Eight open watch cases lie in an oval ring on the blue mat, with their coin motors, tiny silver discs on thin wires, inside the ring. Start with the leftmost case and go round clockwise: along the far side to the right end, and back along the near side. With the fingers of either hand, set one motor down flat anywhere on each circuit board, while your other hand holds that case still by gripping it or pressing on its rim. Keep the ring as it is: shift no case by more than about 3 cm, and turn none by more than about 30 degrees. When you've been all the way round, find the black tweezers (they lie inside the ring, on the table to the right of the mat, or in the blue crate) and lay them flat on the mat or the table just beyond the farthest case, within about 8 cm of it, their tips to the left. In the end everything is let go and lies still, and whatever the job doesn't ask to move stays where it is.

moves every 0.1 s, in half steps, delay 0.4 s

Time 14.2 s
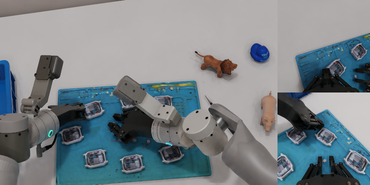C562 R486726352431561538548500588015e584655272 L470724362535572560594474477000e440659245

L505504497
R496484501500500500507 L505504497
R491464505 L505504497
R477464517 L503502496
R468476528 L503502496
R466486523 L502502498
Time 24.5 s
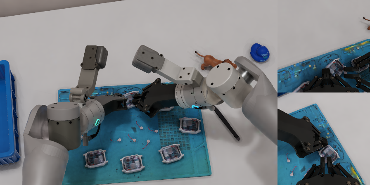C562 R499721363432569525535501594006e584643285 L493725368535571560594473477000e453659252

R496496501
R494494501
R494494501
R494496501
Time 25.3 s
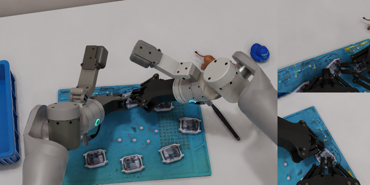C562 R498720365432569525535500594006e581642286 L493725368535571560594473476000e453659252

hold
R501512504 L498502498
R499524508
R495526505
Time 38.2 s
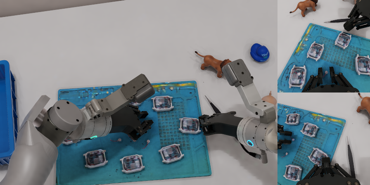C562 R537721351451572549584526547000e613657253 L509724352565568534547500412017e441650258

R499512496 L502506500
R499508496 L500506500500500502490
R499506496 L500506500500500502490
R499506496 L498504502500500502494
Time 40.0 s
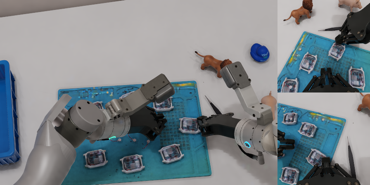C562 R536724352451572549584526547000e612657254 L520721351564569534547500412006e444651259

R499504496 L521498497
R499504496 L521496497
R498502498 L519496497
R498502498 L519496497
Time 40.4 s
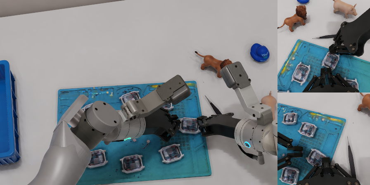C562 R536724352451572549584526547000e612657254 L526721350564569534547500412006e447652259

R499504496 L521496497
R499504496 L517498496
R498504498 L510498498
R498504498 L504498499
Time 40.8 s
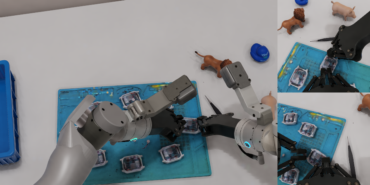C562 R536724352451572549584526547000e612657254 L529720349564569534547500412006e448652259

R499504496 L504498501
R499504496 L504498501
R498502498
R498504498
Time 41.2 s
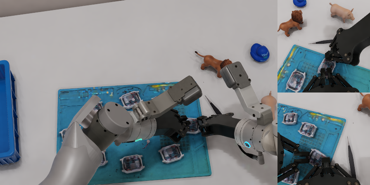C562 R536724352451572549584526547000e612657254 L531720349564569534547500412006e450653260

R499504496
R499504496
R498504498
R498504498
R499504496
R499502496
R498502498
R498504498 L505510505
R499504496 L511522508
R499504496 L511524506
R498504498 L506518503
R498504498 L502508502500500500506
R499504496 L500504502500500500506
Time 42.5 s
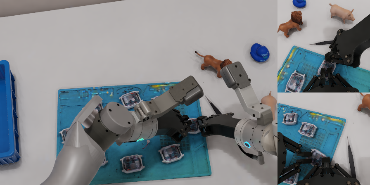C562 R536724352451572549584526547000e612657254 L532721349565568534547500412006e451653260

R499504496 L500500502500500500505
R499504496
R498504498
R498504498
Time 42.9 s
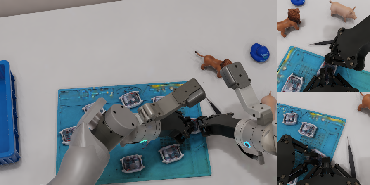C562 R536724352451572549584526547000e612657254 L534724350565568534547500412010e454653261

R499504496
R499504496 L494482497
R498502498 L489466494
R498484498 L464474486500490498500
R499464496 L441492477500480500500
R500468500 L457508477498486502500
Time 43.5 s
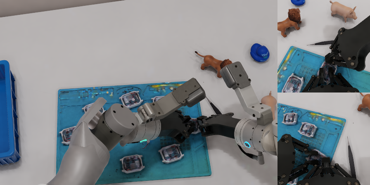C562 R536724352451572549584526547000e612657254 L533724350565569534546500411011e453653260

R493484493502492500500 L463504478500486498506
R481498477500486500500 L447498478500478498506
R478496474500484498500 L430508469498476500500
R474496470500482498500 L451512475500482498500
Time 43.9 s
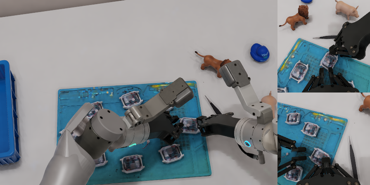C562 R535720351451572548584526547000e613657254 L525721347561569539554500416011e444655253

R474496470502482500500 L468518481500488498500
R476496474502484500500 L478518485498492500500
R483496481502488500500 L481514491500494500500
R487494490502492500500 L487508494
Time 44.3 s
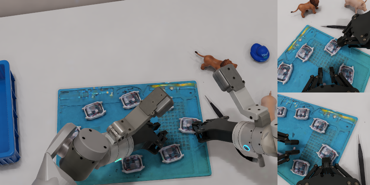C562 R532721346447573543580526555000e614656254 L515720344556568547564501423017e439657246

R491496491502492500500 L493506495
R491494493502492500500
R491494493502494500500
R491494493502494500500
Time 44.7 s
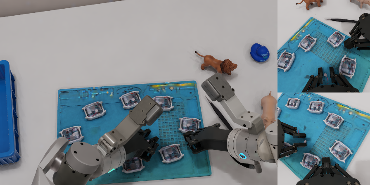C562 R527721340442573537574526562000e615655255 L511723341553568550568501427017e437659241

R491496493502494500500
R493496493502494500500
R494494497
R498494502
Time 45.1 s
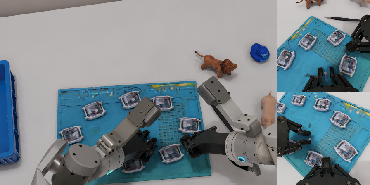C562 R525721338440572535570526566000e616654255 L510723341553568550568501427017e437659241

R499494504
R499494504
R499494504
R501496504
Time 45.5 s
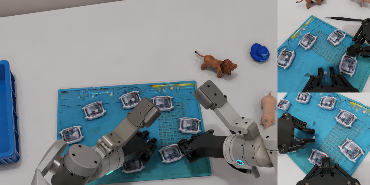C562 R524722336439572533568526568000e616654255 L510724341553568550568500427017e437659240

R502498502
hold
hold
hold
hold
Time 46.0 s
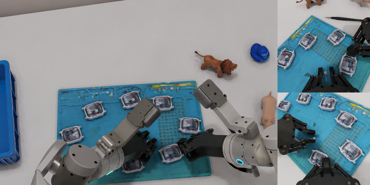C562 R523721336439572533568526569000e616654256 L510724341553568550568500427017e437659240

R499508504 L498506500500498500500
R499518506 L496514499
R498520502 L498514500
R496514497 L500512500
R498510498 L502510498
R499510496 L502510498
R499506496 L502506498498500500490
R497504495 L503506496498500500490
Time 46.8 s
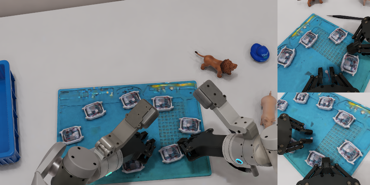C562 R524724337439572534568525569000e615654256 L510725341553568551569500428017e437659240

R497504495 L500504498498500500494
R497504495
R497504495
R497504495
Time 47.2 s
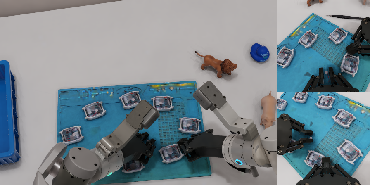C562 R524724337439572534568525569000e615654256 L510726341553568551569500428010e437659240

R499504496 L505482495
R499504496 L507462491
R498502498 L520464485
L528482478
L530494472
L525494480
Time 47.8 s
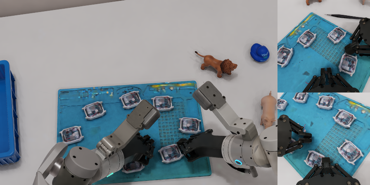C562 R524724337439572534568525569000e615655256 L510725340553569550569499428006e437659240

L520494485
L518494487
L516494488
L514496490
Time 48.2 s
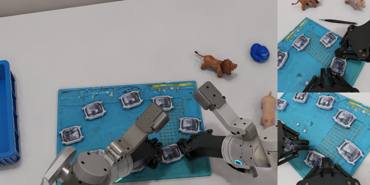C562 R524724337439572534568525569000e615655256 L515721336553568550569499428006e437660237

L514496490
L514496488
L511496492
L507496495
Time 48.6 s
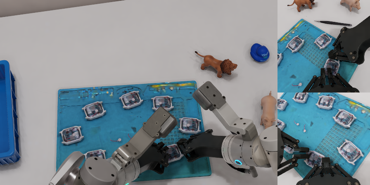C562 R524724337439572534568525569000e615655256 L518720334553568550569499428006e438661236

L502498498
hold
hold
hold
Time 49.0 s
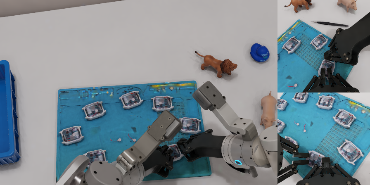C562 R524724337439572534568525569000e615655256 L520720332553568550569499428006e438662235

R500502498 L504510503
L505520507
L505524507
L503518507
L501508504502502502506
L500500502502502502506
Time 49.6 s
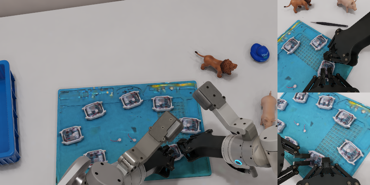C562 R524724337439572534568525569000e615655256 L521722332553568551569499428006e439662235

L502496502500500500505
L500496502
L500498502
hold
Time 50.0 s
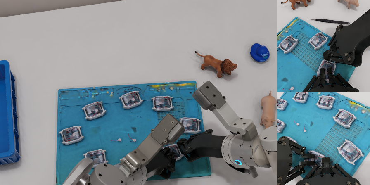C562 R524724337439572534568525569000e615655256 L521725333553568551569500428008e440662236

hold
L496482499
L493464495
R500476498 L477474494496492497500
R500452498 L462494494493484493500
R483460506506488499500 L449506490487478492489
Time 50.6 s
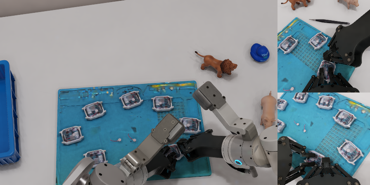C562 R524724337439572534568525569000e615654256 L521724333553568550569500428011e440662236

R468482511510478498500 L441506491485476492489
R455496516513472496500 L438504493485474490495
R447496518517468496500 L437506491485474490500
R443496518519466497500 L439506491485474490500
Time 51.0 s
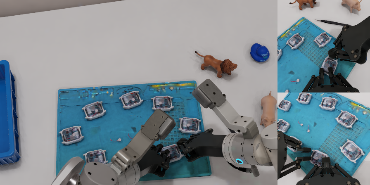C562 R523720336439572532567526570000e615654257 L516720332551569552574495433008e438662233

R445498518519466497500 L441504491487474490500
R467496515512480498500 L462504494493484495500
R474496514510486499518 L477504494494490497500
R472500512512482500518 L481502495495490495500
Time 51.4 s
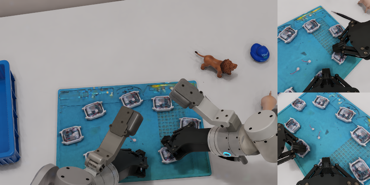C562 R513720337434571525551517585000e611651265 L504720330547570553584482448000e437663226

R468498511510482499514 L481502495496490497500
R478498513508486499500 L484504496496492497500
R484500512508490501500 L494502497
R489504508506494501500 L496502497
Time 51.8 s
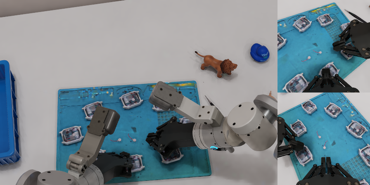C562 R504721338431570519534507594015e605649272 L496720330544571554588476460000e437664221

R489506506504494499500 L498504498
R489504508504494501500 L500504498
R488502510506494501500
R493504509506496501500
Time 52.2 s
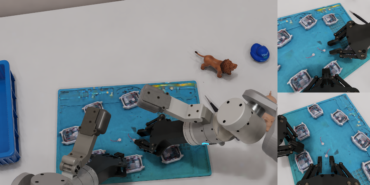C562 R501722339430569517526503596017e601649275 L494720329543572555589474464000e437664220

R493498505
R499496506
R499496506
R499496506
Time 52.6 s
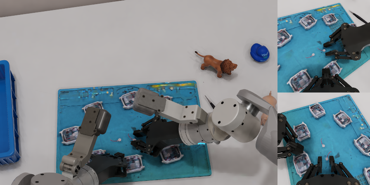C562 R499724340429569516522501597017e599649276 L494721329543572555589474464000e437664220

R499494506
R501494506
R501496504
R502496502
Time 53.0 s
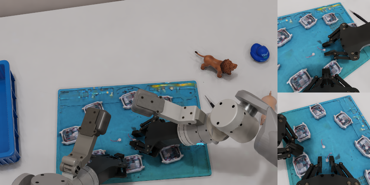C562 R498724340429568516522500598017e598649276 L494721329543572555590474464000e437664220

R502496502
hold
hold
hold
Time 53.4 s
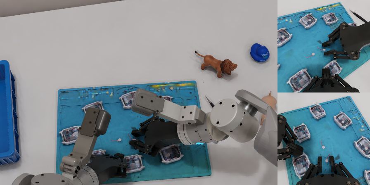C562 R498724340429568516522500598017e598649276 L494721329543572555590474464000e437664220

R500508502 L498510500
R499514504 L498520502
R498516502 L500520500
R496512497 L500510500
R497508495 L502504500
R499508496 L502506500
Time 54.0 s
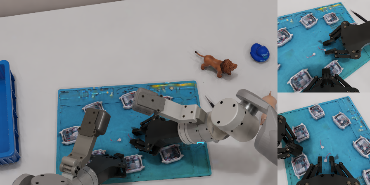C562 R498724341429568517522500598017e598649276 L494722329543572555590474464000e437664220

R499508496498498498489 L500504498
R499506496498498498489
R500506498500500498494
hold
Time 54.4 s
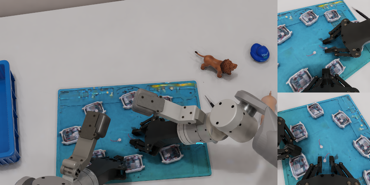C562 R498726341429568517522499598017e596649276 L494724329543572555590474464000e437664220

hold
R501502496
R499484492
R500464486
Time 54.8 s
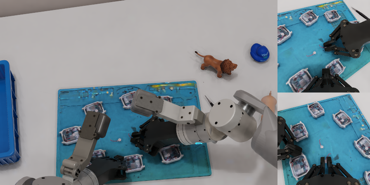C562 R498726341429569516522499598006e596649277 L494724329543572555590474464000e437664220

R500464472500506502500
R502480462500512502500
R501494456498510502500
R499494467500508502500
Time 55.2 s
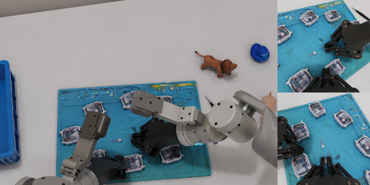C562 R498725340430569516522500598006e598649276 L494724329543571555590474464000e437664220

R502492476500506502500
R501494478500506502500
R500494484
R498494484500504500500
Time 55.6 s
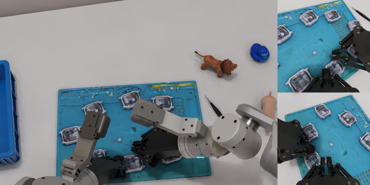C562 R499721333431569521528500596006e604651271 L494724329543571555590474464000e437664220

R502494488500506500500
R500494486
R502496486500504502500
R501496494
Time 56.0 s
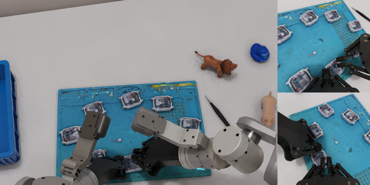C562 R499721329431569523532499595006e607652268 L494724329543571555590474464000e437664220

hold
hold
hold
hold
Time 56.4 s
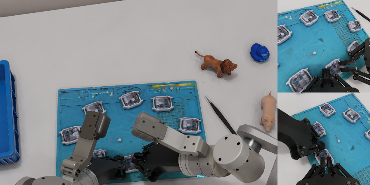C562 R499720326432569525534499594006e608653266 L494724329543571555590474464000e437664220

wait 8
R496512501
R494524501
R494526501498500500508
R494522499
R496512499500500500514
R496504499500500500506
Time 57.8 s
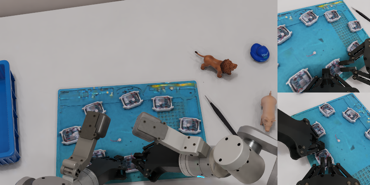C562 R499721327432568526535500594006e608653265 L494724329543571555590474464000e437664220

hold
hold
hold
hold
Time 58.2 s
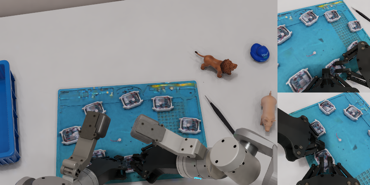C562 R498724327432568525535500594012e606654265 L494724329543571555590474464000e437664220

hold
R505484497
R511468496
R505474523 L500482498
R495490550 L500462498
R474498563502500500506 L475468504
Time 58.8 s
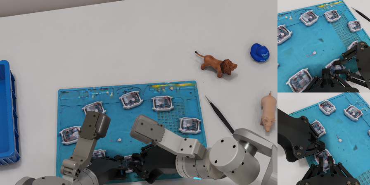C562 R498723327432569525535501594012e606654266 L494724329543571555590474464000e437664220

R459500561502500500505 L450484511
R466500537 L454496507
R478504523 L458496508
R484512516 L460494510
